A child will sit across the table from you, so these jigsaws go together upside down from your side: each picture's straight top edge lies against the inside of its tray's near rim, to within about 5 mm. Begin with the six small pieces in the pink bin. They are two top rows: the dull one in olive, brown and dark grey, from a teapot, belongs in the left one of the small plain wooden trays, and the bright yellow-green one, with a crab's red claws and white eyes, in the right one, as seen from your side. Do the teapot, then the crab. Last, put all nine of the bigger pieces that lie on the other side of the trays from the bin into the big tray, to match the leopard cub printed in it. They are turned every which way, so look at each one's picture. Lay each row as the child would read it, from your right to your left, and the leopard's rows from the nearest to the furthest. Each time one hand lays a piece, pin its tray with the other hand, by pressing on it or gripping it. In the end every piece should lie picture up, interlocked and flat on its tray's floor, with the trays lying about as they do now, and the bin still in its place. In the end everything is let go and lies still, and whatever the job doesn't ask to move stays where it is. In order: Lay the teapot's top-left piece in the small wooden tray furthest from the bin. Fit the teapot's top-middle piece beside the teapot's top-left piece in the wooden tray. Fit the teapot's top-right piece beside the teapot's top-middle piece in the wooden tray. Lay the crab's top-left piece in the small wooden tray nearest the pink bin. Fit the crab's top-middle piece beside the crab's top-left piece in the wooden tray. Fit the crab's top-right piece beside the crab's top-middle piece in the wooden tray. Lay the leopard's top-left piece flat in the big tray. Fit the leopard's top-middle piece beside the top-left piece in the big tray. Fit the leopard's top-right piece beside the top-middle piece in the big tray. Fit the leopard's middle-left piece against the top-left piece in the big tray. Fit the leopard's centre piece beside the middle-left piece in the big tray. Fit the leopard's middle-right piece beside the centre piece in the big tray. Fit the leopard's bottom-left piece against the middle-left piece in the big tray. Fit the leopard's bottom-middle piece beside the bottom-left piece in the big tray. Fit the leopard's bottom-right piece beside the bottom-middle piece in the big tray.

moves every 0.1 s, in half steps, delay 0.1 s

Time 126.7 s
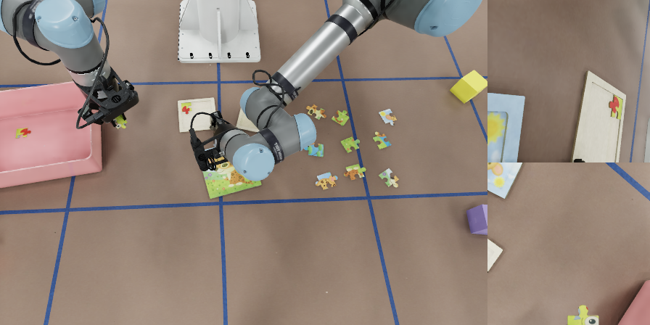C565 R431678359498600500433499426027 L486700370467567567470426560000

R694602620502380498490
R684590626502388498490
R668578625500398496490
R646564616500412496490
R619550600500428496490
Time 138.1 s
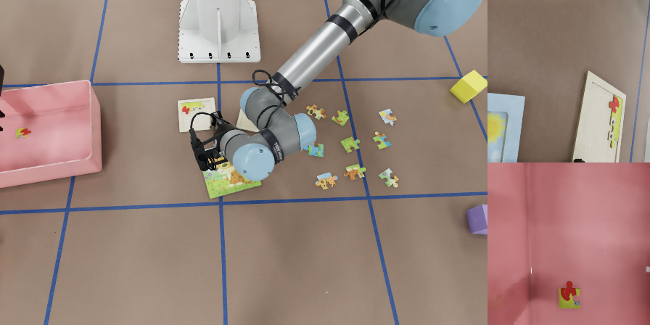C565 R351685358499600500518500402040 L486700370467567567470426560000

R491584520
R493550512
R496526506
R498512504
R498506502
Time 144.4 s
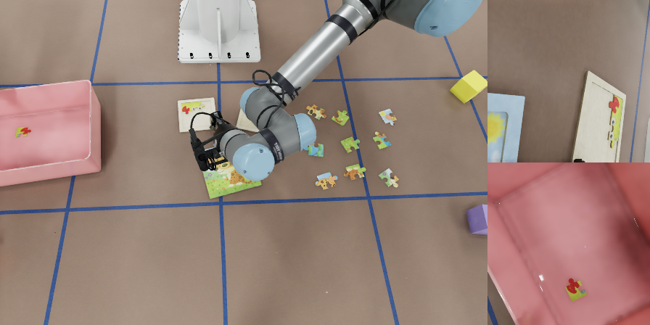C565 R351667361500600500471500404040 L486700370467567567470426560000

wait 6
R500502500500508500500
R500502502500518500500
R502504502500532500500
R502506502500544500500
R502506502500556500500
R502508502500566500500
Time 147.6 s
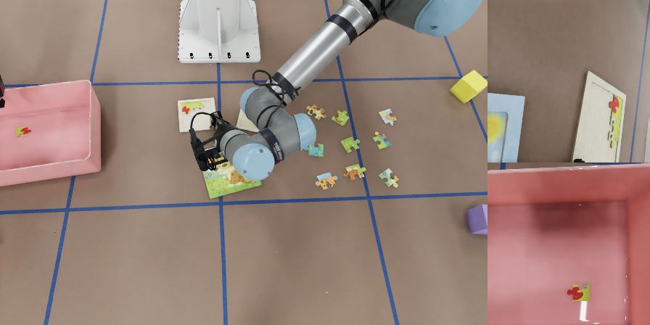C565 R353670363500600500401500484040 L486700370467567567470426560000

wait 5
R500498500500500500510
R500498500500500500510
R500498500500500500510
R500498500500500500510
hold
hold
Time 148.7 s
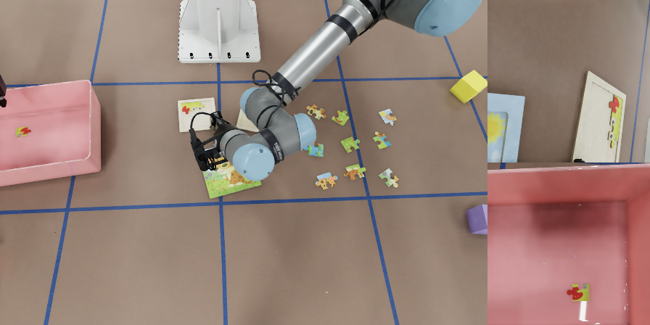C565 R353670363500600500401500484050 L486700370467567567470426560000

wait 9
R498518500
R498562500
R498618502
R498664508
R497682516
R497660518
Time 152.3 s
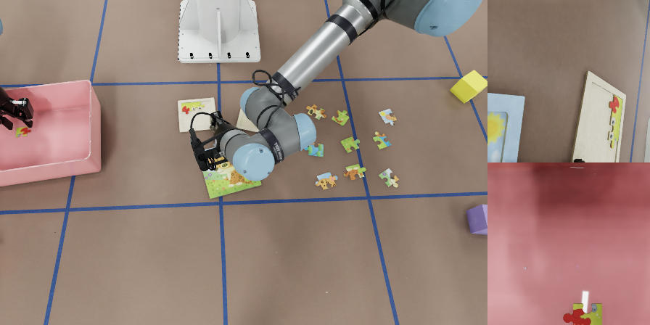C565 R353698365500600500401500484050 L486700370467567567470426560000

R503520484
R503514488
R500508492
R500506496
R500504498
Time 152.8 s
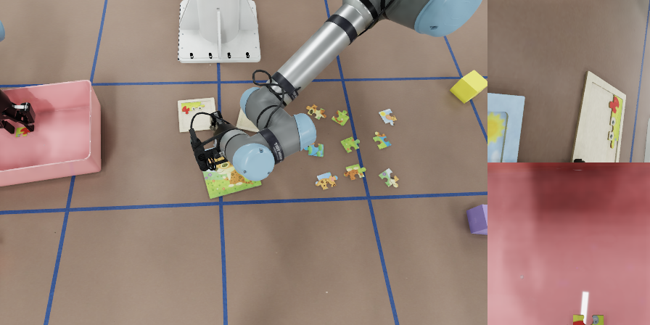C565 R353701363500600500401500484050 L486700370467567567470426560000

hold
hold
hold
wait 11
R500500500500500500460
R500500500500500500460
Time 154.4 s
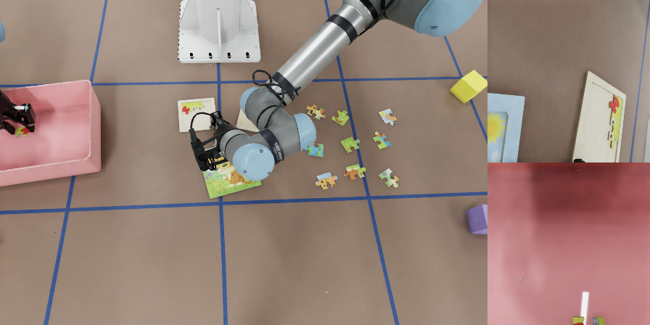C565 R353701363500600500401500484050 L486700370467567567470426560000

R500500500500500500460
hold
R500500500500500500460
R500500500500500500464
R500500500500500500463
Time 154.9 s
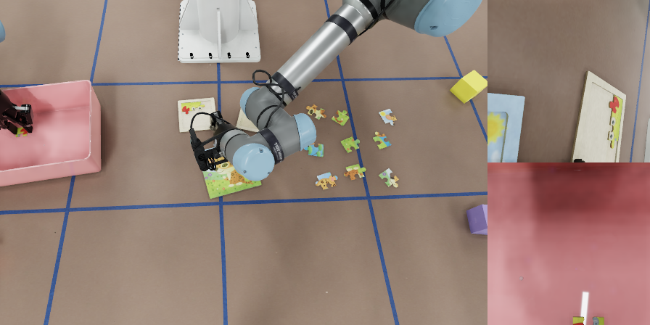C565 R353701363500600500401500484037 L486700370467567567470426560000

R500500500500500500464
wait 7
R510494499500502500490
R534474496500510500490
R569444491500522500490
R609406490500534500490
R641368493500546500490
R658332500500556500490
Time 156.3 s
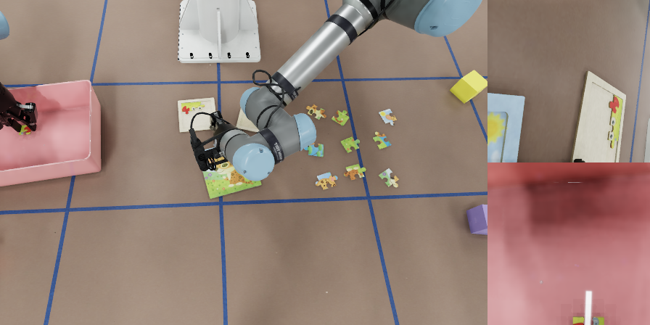C565 R360696362500600500400500491037 L486700370467567567470426560000

R663306514500562500490
R623344514500550500490
R613336526500550500490
R598334535500550500490
R590332545500550500490
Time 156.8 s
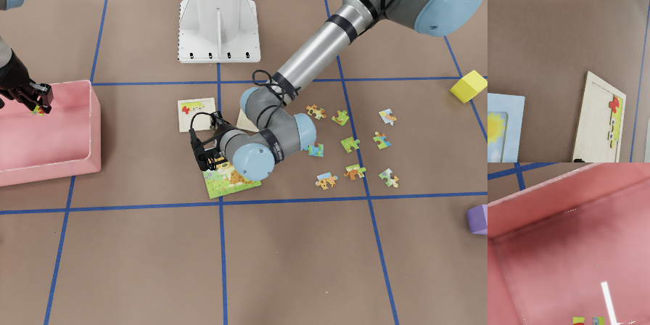C565 R381671364500600500402500519037 L486700370467567567470426560000

R574344546500546500490
R554376541500536500490
R533416528500524500490
R519450517500514500490
R510474509500508500490
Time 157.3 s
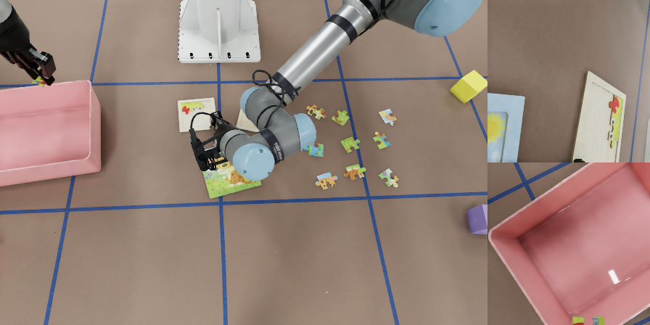C565 R391652369499600500408499539037 L486700370467567567470426560000

R506486504
R502492502
R502496500
hold
hold
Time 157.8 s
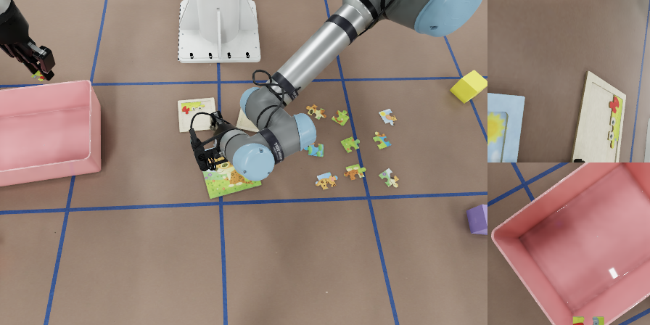C565 R392648371499600500409499542037 L486700370467567567470426560000

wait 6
R502504498
R510514497500504500490
R526526491500510500490
R545544486500518500490
R567562483500528502490
R587578480500536502490
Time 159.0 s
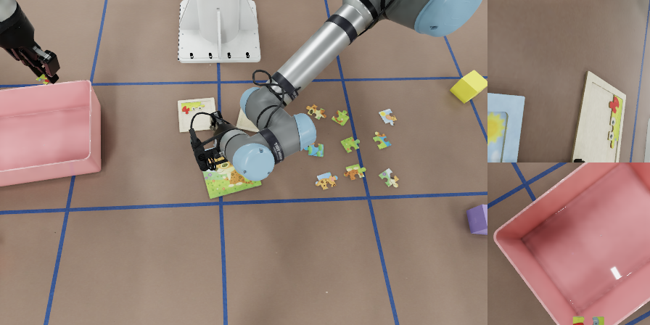C565 R395651369500600500411500545037 L486700370467567567470426560000

R609592482500542502490
R631604485500548502490
R651612492500554502490
R668618501498558502490
R682620511498560502490
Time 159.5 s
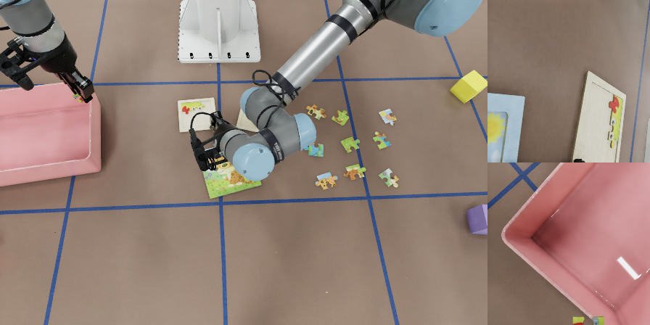C565 R412665367499600500423499564037 L486700370467567567470426560000

R695620524498562502490
R702616536498564500490
R708610549498564500490
R709602561500562500490
R705594571500560498490
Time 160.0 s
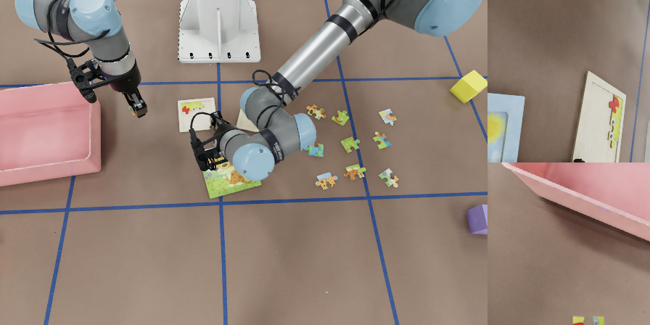C565 R441682370498600500447499585037 L486700370467567567470426560000

R694582576500558498490
R680570579500554498490
R662558578500548498490
R640546573500540498490
R613536562500532498490
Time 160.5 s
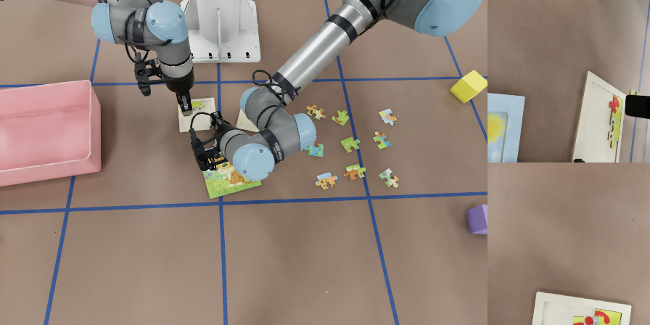C565 R469694381499600500474499597037 L486700370467567567470426560000

R582524546500524498490
R552516531500516500490
R531508520500508500490
R515504511
R508502506
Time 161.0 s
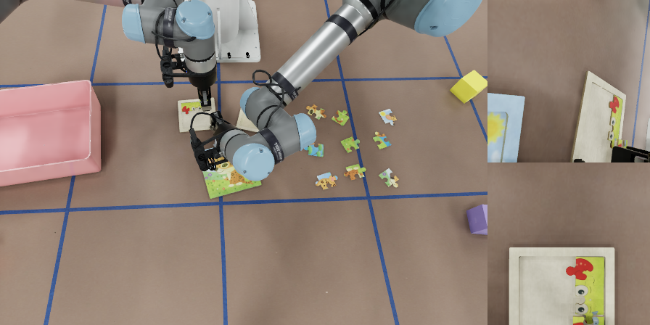C565 R480698387500600500486500599037 L486700370467567567470426560000

R504502504
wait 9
R500504498
R500514500
R500520500
R500518500
R500512500
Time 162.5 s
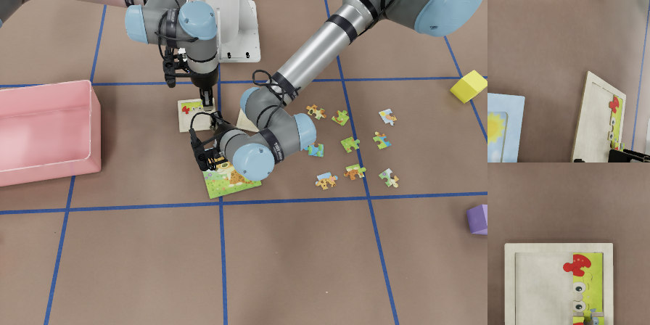C565 R481699388500600500486500599037 L486700370467567567470426560000

R500508500
R500504500
hold
hold
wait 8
R500500500500500500514
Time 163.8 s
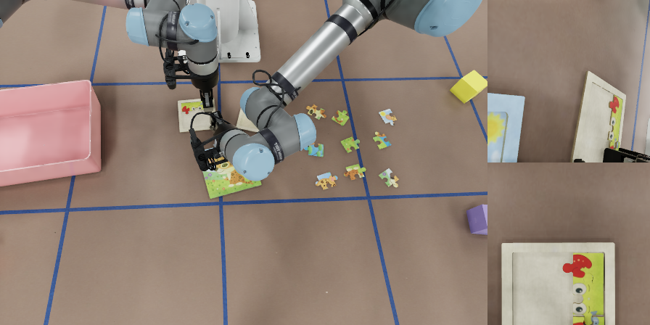C565 R481701388500600500486500599037 L486700370467567567470426560000

R500500500500500500512
R500500500500500500512
R500500500500500500512
R500500500500500500512
hold
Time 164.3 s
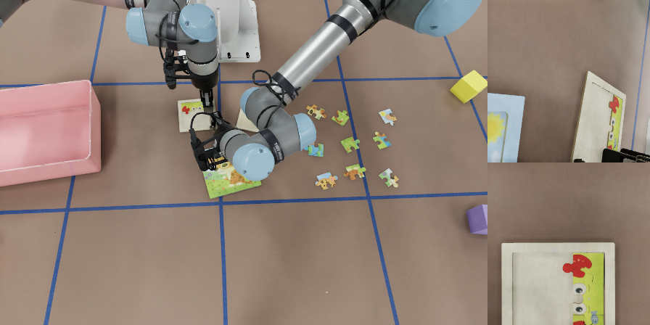C565 R481701388500600500486500599050 L486700370467567567470426560000

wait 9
R502472500
R502418500
R500390500
R500400498
R500426498
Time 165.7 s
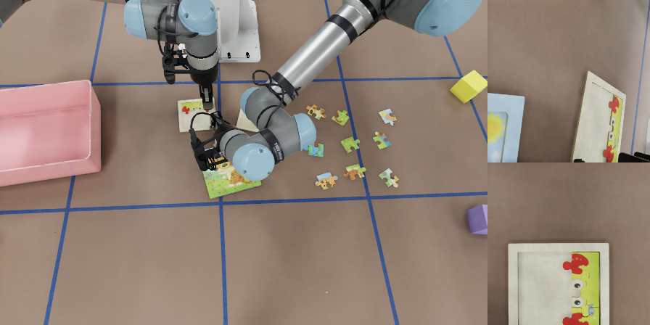C565 R481694388499600500486499599049 L486700370467567567470426560000

R500456498
R502476498
R502490498
hold
R502504500
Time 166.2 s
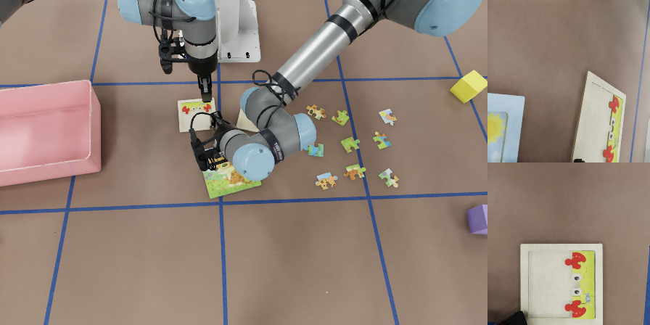C565 R481686388500600500486500599049 L486700370467567567470426560000

R500508500
R500508500
R500508500
R498508500
R498506500
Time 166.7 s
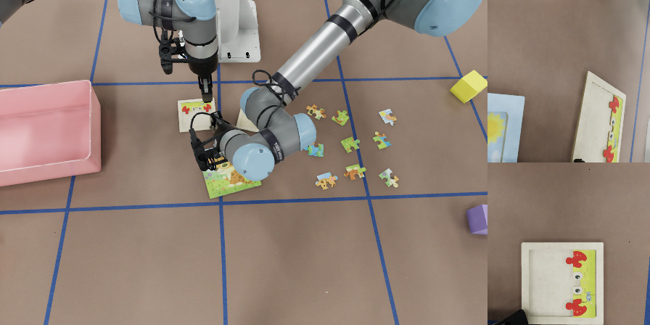C565 R482686387500600500486500599049 L486700370467567567470426560000

hold
hold
hold
hold
hold
R500498500500500500460
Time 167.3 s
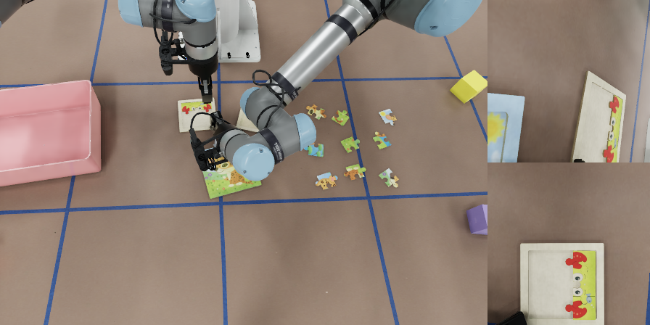C565 R481687388500600500486500599049 L486700370467567567470426560000

R500498500500500500460
R502496500500500500460
R502496500
R502498500500500500461
R502498500500500500476
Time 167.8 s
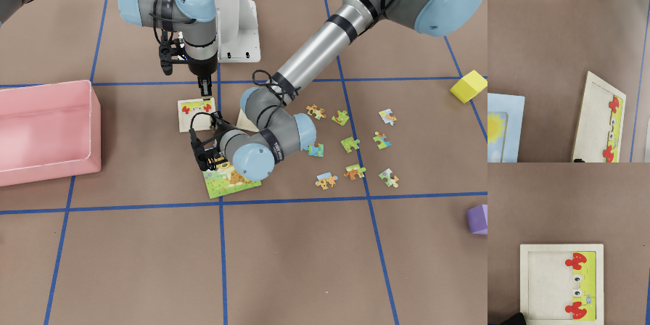C565 R481687388499600501486499599017 L486700370467567567470426560000

R502498500500500498490
R502498500500500500492
hold
hold
hold
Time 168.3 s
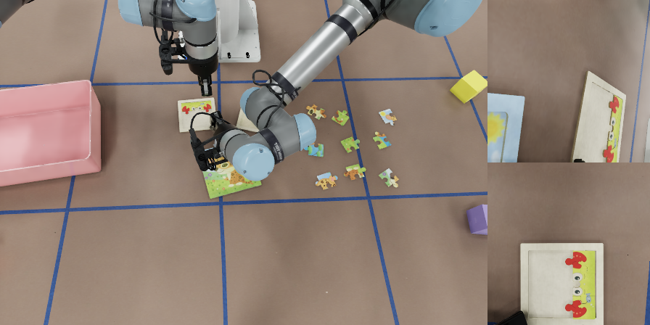C565 R481687388500600500486499599000 L486700370467567567470426560000

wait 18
R500524502
R498564508
R495586510500498500500
R495578510
R496556508
R496532506
R496518502
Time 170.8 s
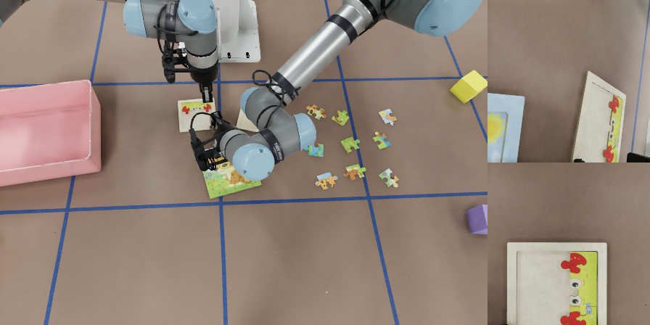C565 R481696389500600501485499599001 L486700370467567567470426560000

R498508502
R498504500
hold
hold
hold
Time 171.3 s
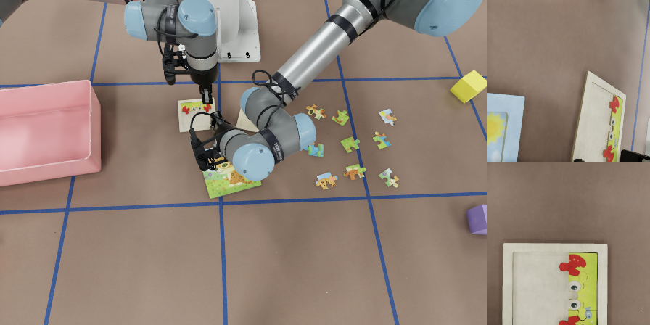C565 R481698389500600500485499599001 L486700370467567567470426560000

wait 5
R500502500
R500504500
R500506500
R500508500
R500510500
R500510500
R500510500
R500510500
R500510500
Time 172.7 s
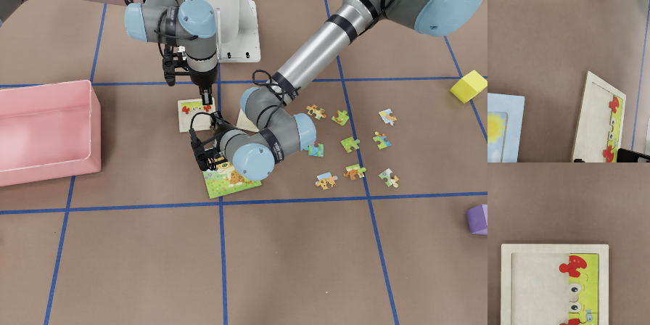C565 R481699389499600500485499599001 L486700370467567567470426560000

R500510500
R500510500
R500508500
R500506502
R500504502
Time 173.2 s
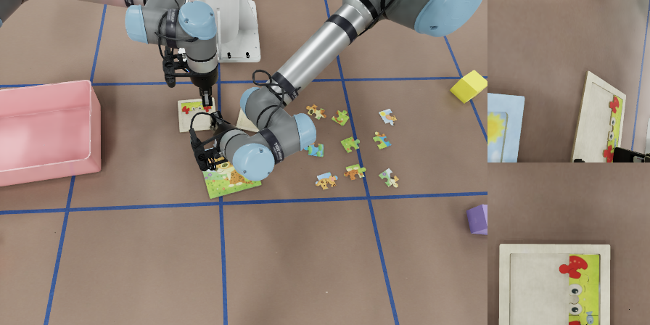C565 R481700389499600500485499599001 L486700370467567567470426560000

hold
hold
hold
hold
hold
hold
hold
hold
hold
hold
hold
R500502500
hold
hold
hold
hold
hold
hold
hold
hold
hold
hold
hold
hold
hold
hold
R500502500
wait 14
R500502500
hold
hold
hold
hold
hold
hold
hold
hold
R498502500
R496502500500504500500
R496502500
R496502500
R496502500
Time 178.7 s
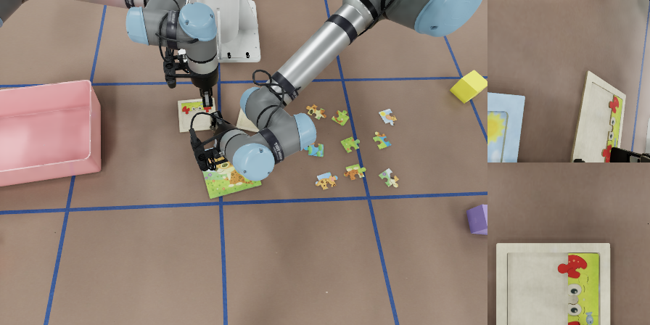C565 R481701389500600500486500599001 L486700370467567567470426560000

R496502500
R496502500
R496502500
R496502500
R496502500
R496502500
R496502500
R496502500
R496502500
R496502500
R494502498500502502500
R492502498500506502500
R492502498
R492502498
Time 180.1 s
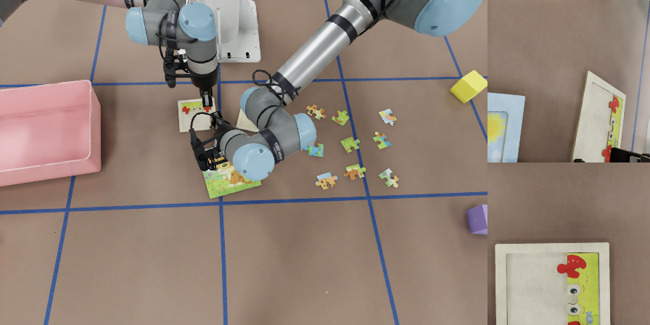C565 R481701389500600500487500599001 L486700370467567567470426560000

R494502498
R494502498
R494502498
R494502498
R494502498
R494502498
R494502498
R494502498
R494502498
R494502498
R494502498
R504474500
R522420501
R530390504
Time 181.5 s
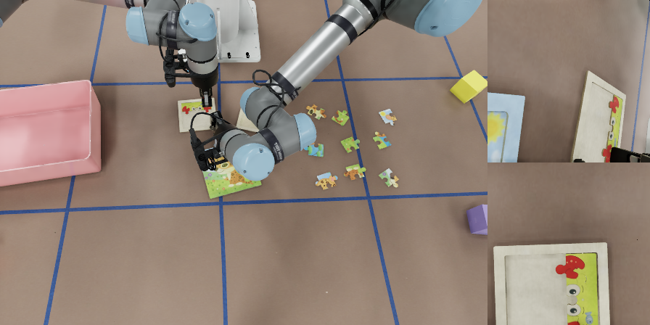C565 R481701389499600501489499599001 L486700370467567567470426560000

R532396502
R524424501
R514454499
R508474498
R504486498
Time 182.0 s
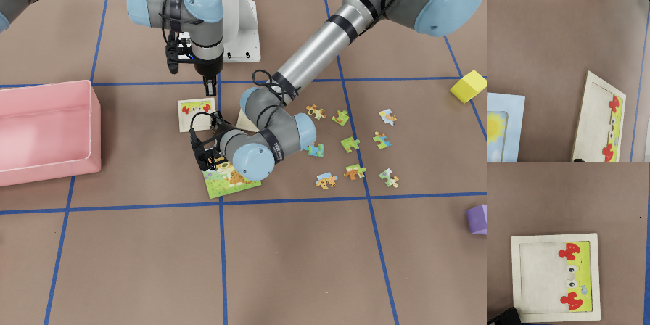C565 R484689389499600501490499599001 L486700370467567567470426560000

R502490498
R502494498
R502496498
hold
hold
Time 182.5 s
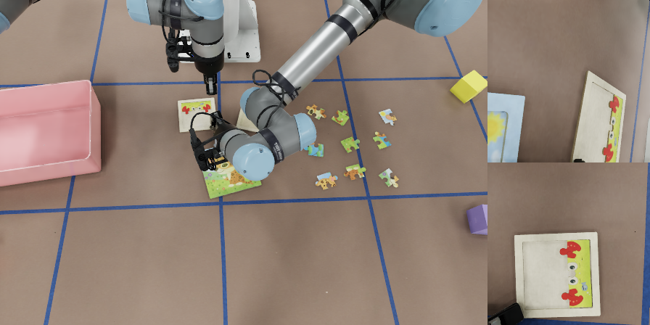C565 R485687389499600500489500599001 L486700370467567567470426560000

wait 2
R490496542
R468476625
R440452701
R429444717
R441452673
R458466612
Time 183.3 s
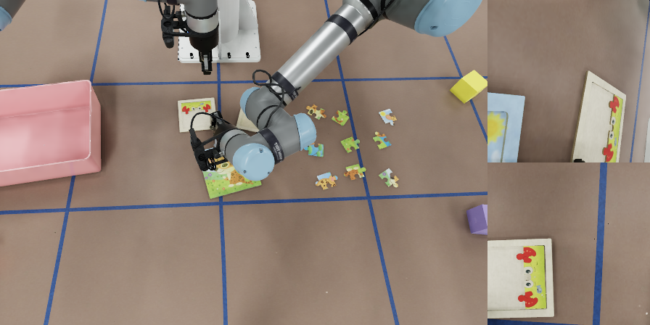C565 R480683408499600500489500599001 L486700370467567567470426560000

R475480561
R486490529
R491496514
R496498508
R496500504
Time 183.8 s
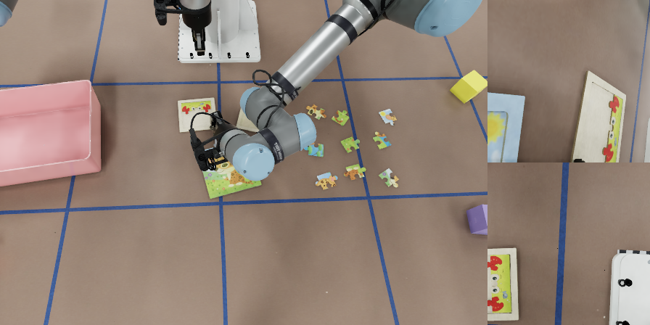C565 R476679418499600500489500599001 L486700370467567567470426560000

hold
hold
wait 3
L500478498
L500434498
L500410500
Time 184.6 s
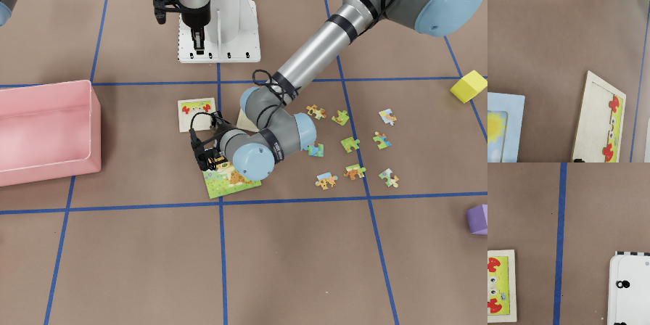C565 R476679419499600500489500599001 L486700370467567567470426560000

L498416498
L500438496
L500462498
L500480496
L500488496
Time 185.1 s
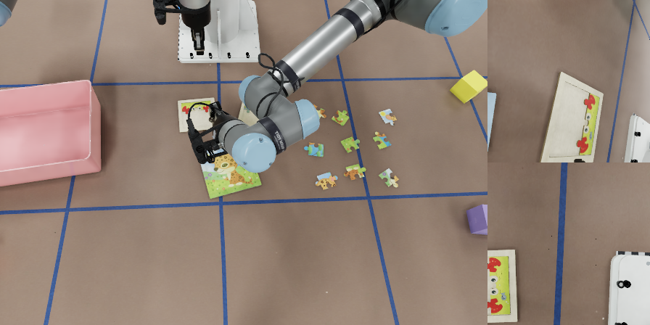C565 R476679419499600500489500599001 L486690370468567567470426560000

L500492496
L500494496
L500496496
hold
hold
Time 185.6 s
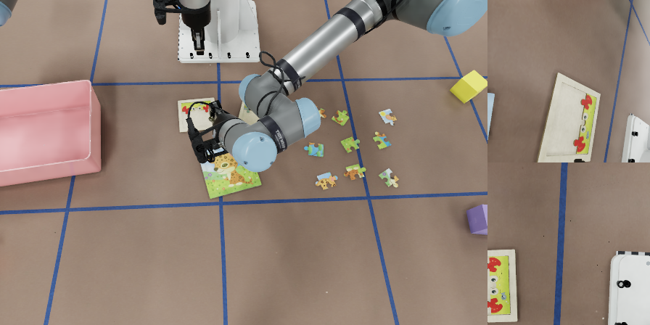C565 R476679419499600500489500599001 L486689370467567567470426560000

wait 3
L500498500502498498500
L498482498505488488500
L494458496511476477500
L492430492518462461500
L492406492525448447500
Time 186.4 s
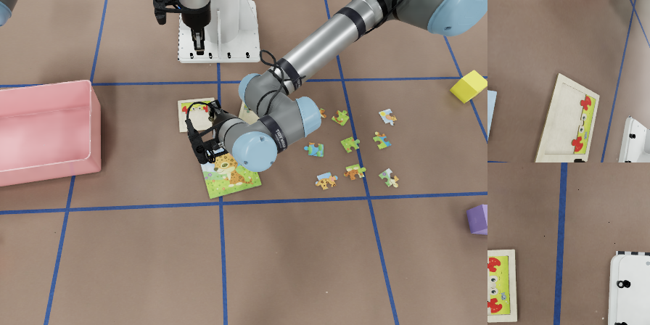C565 R476679419499600500489500599001 L485687369467567566465426557000

L494386492531438438500
L496370496534430430500
L500364500536426428500
L504364504536426428500
L508374508533432434500
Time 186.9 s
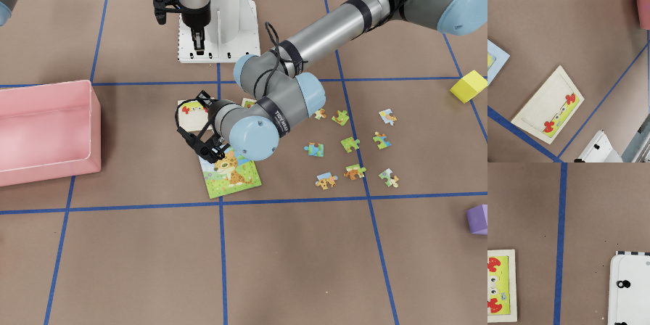C565 R476679419499600500489500599001 L484670368468567567428437529000

L509392510529440441500
L510418509522456455500
L508446506516470471500
L506468504509482482500
L504482504504490492500
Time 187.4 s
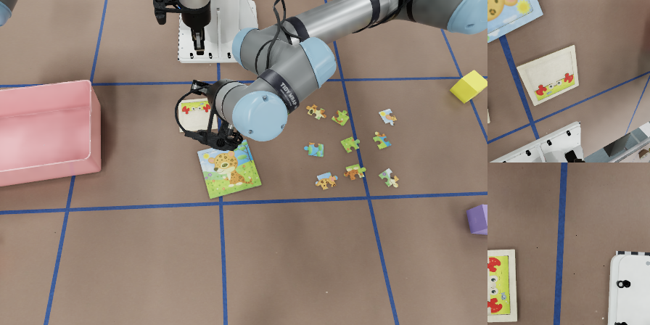C565 R476679419499600500489500599001 L485655369467567567409458499000

L502492502502496496500
L502496502
hold
L504502500
L512508501496504502500
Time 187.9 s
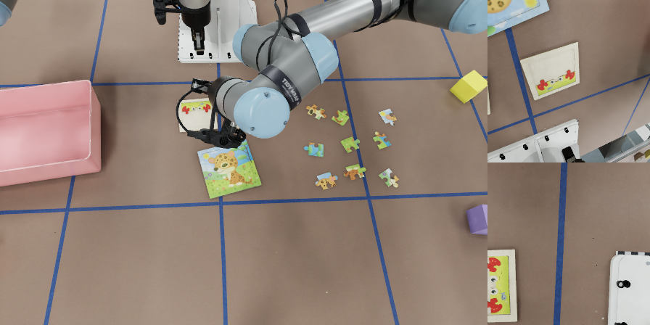C565 R476679419499600500489500599001 L486654370467567567408460495000

L526520499492510506500
L546536500485516511500
L566552499481524515500
L586566500475530519500
L606578501471538523500
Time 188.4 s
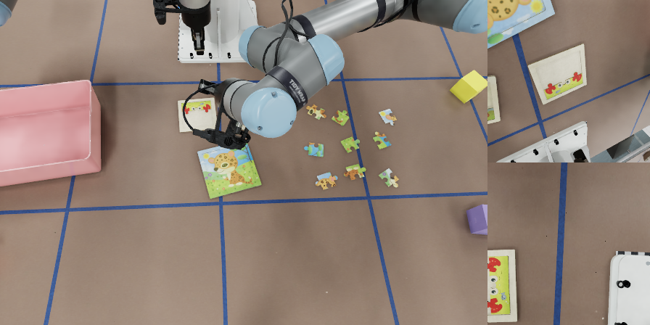C565 R476679419499600500489500599001 L490657370469569565410457502000

L624588502467546526500
L642596503463552528500
L658600504458558530500
L670602507456564532500
L682602507454570534500
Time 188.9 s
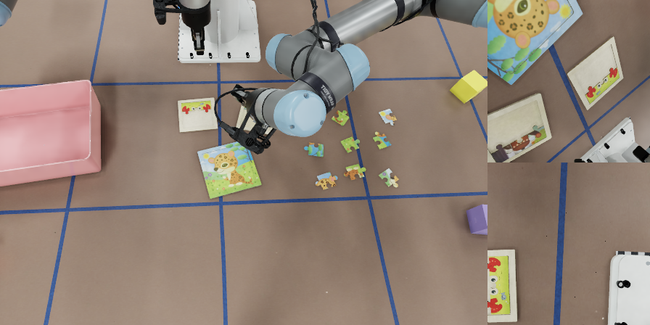C565 R476679419499600500489500599001 L509670370474576559420448531000

L692600510452576534500
L698594512452580534500
L704588514450584532500
L705580517450588530500
L707570519451592528500
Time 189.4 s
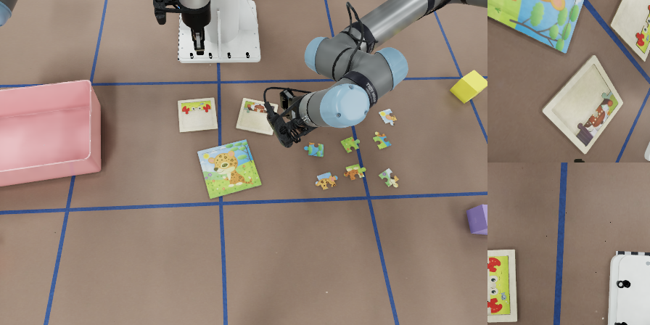C565 R476679419499600500489500599001 L538685372481586548450449570000

L705558521453594526500
L703546522453594524500
L697536524455594520500
L691524526457594518500
L683514525459594514500
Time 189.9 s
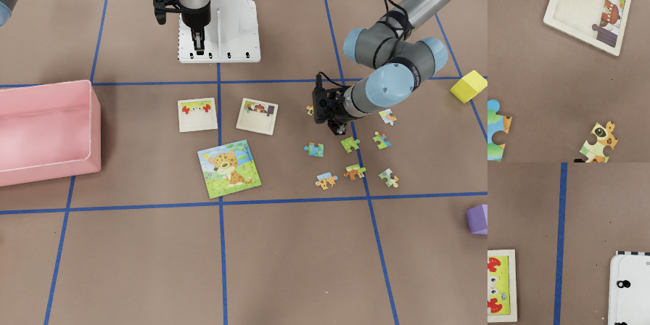C565 R476679419499600500489500599001 L569694375488594533496467594000

L673502525461592512500
L663494524464588508500
L651486524466584506500
L637480523468580502500
L623474520470574500500
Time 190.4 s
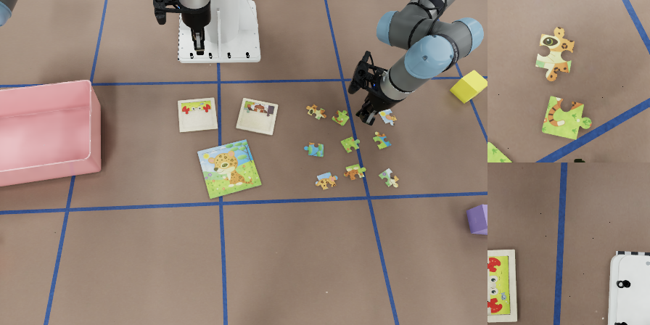C565 R476679419499600500489500599001 L595694379495598517542486590000

L611472520474568499500
L595470517476560499500
L581472516480554497500
L568474511484544497500
L554478509488536497500
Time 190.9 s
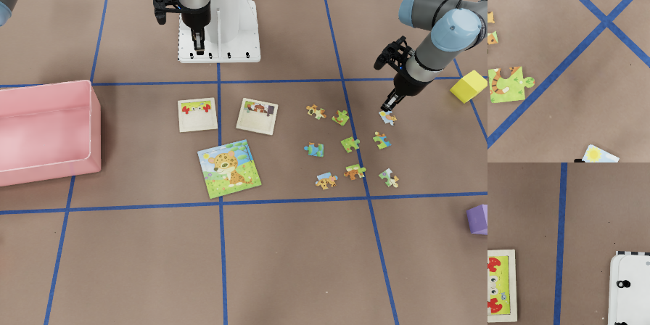C565 R476679419499600500489500599001 L611690382499600505569497572000

L538484506490526497500
L524490503494516500500
L512496503496510500500
L506498502
hold
